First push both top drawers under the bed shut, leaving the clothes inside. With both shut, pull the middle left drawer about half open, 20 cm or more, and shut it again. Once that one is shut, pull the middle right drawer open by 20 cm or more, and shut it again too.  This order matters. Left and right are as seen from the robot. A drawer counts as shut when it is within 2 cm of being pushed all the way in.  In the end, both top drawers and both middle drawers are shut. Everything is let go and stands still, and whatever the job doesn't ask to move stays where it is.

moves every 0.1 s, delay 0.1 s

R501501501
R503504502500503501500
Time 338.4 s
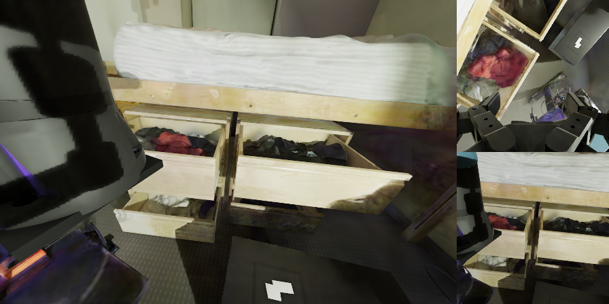C529 R485429358498600500544501410085

R506508505499506503500
R510513508499511505500
R514519511499514507500
R518523512499518509500
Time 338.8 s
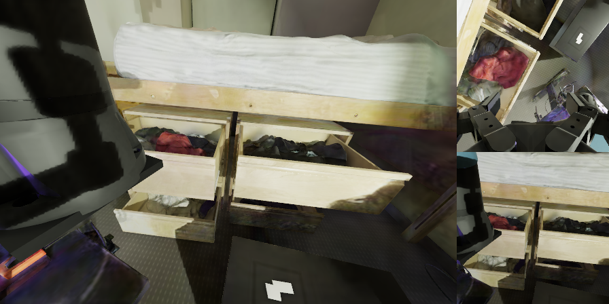C529 R487431360495600500536502407085

R521528513498520511500
R524532514497524512500
R527536515496527513500
R529540514495530514500
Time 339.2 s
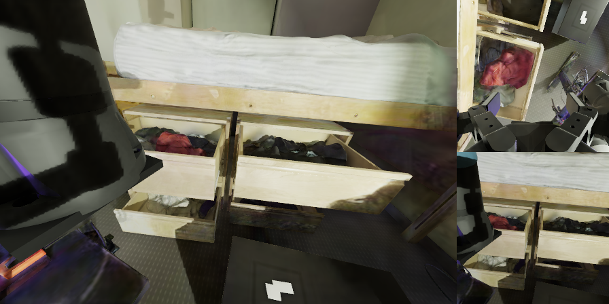C529 R495441365482598501510503401085

R532544513494532516500
R533547512493534517500
R535550510492536519500
R536553508491538520500
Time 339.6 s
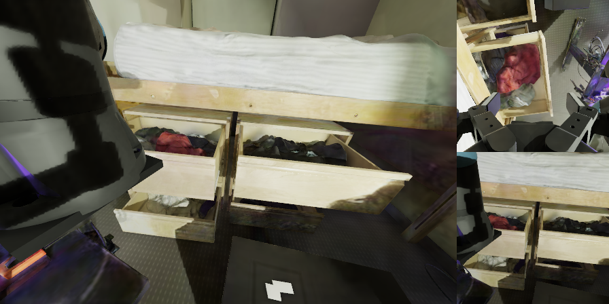C529 R507456370464593505471494405085

R538555505490540521500
R538557503489541523500
R538558500488542524500
R537560497487542526500
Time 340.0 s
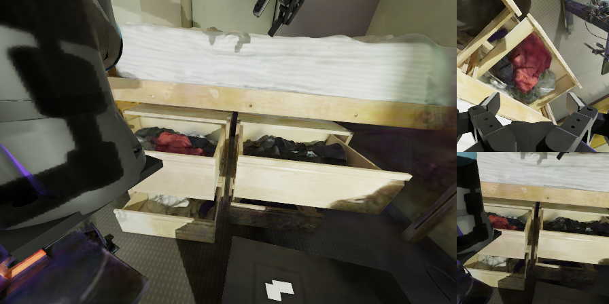C529 R521475372446583517433470432085

R536561494486542527500
R535562491485542529500
R533561489485542531500
R532561487484542533500
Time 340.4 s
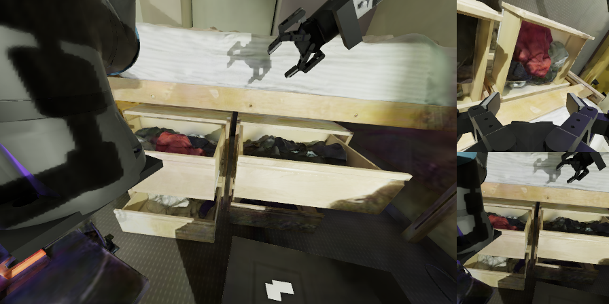C529 R535496370435567536425438479085

R529561484485541534500
R527560482485539535500
R524559480486538537500
R522557480487536538500
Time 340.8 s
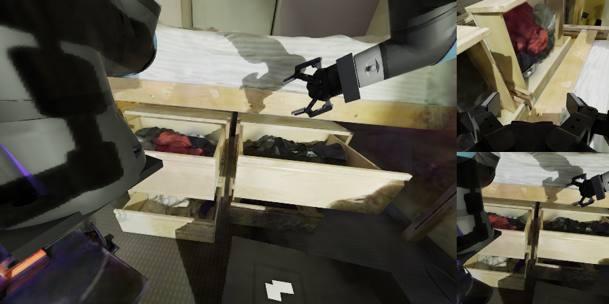C529 R546517364435547559458412524085

R519556479488535539500
R517554479489533539500
R514552478491531539500
R512549478492529539500
